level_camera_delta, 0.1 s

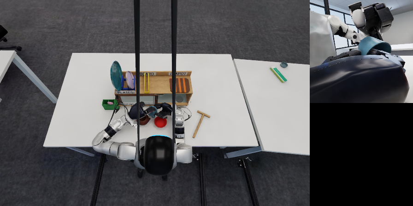R 18 898 395, -82 -27 -51, -56 12 82, 2, tips -18 76 115, -17 94 116, -53 46 56. L -15 872 394, 67 65 37, 69 -72 1, 73, tips 15 42 125, 18 131 123, 51 52 62. Camera 1049, 2 89 46, 100 -2 0

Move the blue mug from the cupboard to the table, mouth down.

R500500500500500500498t500500500i500500500 L510514505500500501503t500500500i500500500
